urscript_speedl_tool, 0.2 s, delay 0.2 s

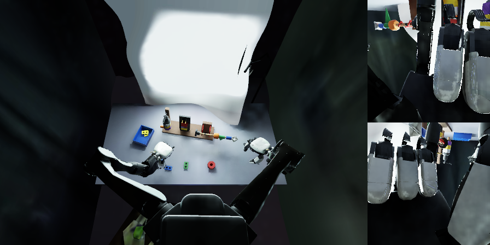R 382 1128 450, -72 66 -19, 36 12 -93, 55, tips 42 117 75, 45 35 81, 22 79 11, 36 77 -2, 48 77 -19. L -102 1173 438, 34 93 -11, 43 -5 90, 45, tips 18 -108 82, 20 -37 84, 16 -73 18, 32 -72 8, 49 -71 -4. Camera 1248, 0 86 51, 100 0 0

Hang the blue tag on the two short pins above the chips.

speedl(in_tool([0.000, 0.000, 0.000, 0.00, 0.00, 0.00]), a=5) # right
rq_move(92) # right
set_thumb([0.000, 0.000, 0.000]) # right
set_index([0.000, 0.000, 0.000]) # right
set_middle([0.000, 0.000, 0.000]) # right
set_ring([0.000, 0.000, 0.000]) # right
set_little([0.000, 0.000, 0.000]) # right
speedl(in_tool([0.041, -0.030, 0.024, -0.06, -0.01, -0.24]), a=5) # left
rq_move(150) # left
set_thumb([0.000, 0.000, 0.000]) # left
set_index([0.000, 0.000, 0.000]) # left
set_middle([0.000, 0.000, 0.000]) # left
set_ring([0.000, 0.000, 0.000]) # left
set_little([0.000, 0.000, 0.000]) # left
